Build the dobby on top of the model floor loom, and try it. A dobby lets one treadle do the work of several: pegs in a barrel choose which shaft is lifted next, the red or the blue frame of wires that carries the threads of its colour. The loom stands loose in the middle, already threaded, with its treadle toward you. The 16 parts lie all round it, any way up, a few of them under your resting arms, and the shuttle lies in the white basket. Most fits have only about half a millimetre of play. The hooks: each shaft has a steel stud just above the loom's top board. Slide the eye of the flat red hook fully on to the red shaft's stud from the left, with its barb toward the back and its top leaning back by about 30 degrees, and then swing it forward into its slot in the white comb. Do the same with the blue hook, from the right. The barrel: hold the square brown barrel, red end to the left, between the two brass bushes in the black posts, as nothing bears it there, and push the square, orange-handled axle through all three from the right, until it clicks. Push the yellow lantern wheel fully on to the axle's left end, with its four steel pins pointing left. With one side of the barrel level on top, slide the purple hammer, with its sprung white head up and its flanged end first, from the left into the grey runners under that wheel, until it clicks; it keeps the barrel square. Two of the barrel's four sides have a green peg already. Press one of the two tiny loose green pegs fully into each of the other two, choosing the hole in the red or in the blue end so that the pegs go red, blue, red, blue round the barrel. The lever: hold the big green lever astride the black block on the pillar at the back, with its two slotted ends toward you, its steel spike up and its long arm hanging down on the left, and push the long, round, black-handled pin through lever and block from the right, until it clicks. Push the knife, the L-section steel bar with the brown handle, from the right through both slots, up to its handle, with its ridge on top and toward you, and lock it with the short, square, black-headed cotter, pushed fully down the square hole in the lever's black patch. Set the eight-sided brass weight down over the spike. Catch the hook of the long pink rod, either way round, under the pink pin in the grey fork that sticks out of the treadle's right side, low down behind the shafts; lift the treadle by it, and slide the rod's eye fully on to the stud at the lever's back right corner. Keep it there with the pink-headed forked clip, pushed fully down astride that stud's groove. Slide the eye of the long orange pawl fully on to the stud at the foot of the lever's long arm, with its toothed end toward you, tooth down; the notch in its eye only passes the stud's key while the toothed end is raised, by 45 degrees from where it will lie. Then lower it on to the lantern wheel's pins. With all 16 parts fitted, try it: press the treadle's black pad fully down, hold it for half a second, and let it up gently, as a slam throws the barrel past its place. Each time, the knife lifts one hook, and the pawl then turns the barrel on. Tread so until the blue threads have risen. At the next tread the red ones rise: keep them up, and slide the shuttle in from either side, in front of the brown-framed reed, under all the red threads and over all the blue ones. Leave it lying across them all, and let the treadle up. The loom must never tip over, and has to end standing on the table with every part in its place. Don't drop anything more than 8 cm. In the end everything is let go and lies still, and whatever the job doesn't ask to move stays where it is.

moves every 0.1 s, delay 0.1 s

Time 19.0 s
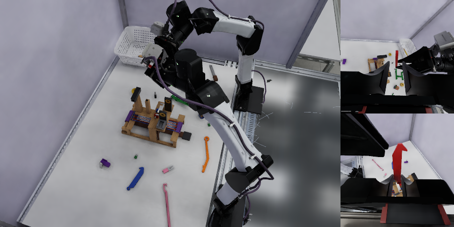C555 R486667411441528425422504563020 L485651402430520568554453569035

R500503501 L499502501
R500502500 L499502501
R500502500 L499502501
hold
hold
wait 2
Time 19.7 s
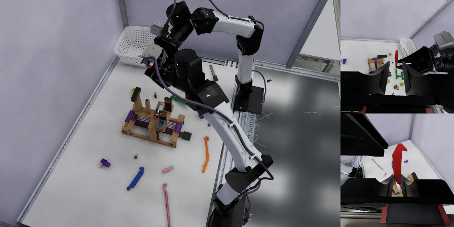C555 R486667411440529425423505563020 L485651402430520568554453570035

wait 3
L495499503500500501500
L491499506
L488500510499500502500
L488498510
L491492505501500503500
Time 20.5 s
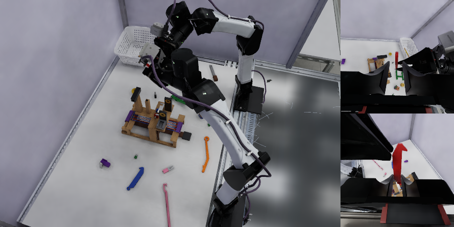C555 R486667411441529425423505563020 L482654405430522568554453570035

L493486501502500504500
L494484499502500504500
L493484499502500504500
L492487500502499504500
L493490500501499503500
